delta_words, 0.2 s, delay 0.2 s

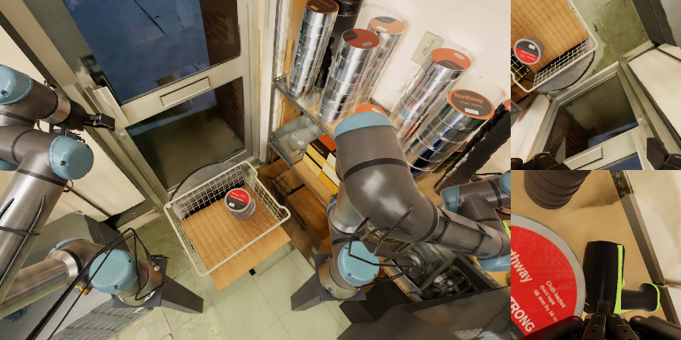R 795 776 308, 53 85 4, 85 -53 6, 0. L -479 584 526, -3 89 45, -100 -2 -3, 88. Camera 889, 0 84 54, 100 0 0

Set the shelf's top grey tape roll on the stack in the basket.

R left 10 down 15 away 1 tipaway 0
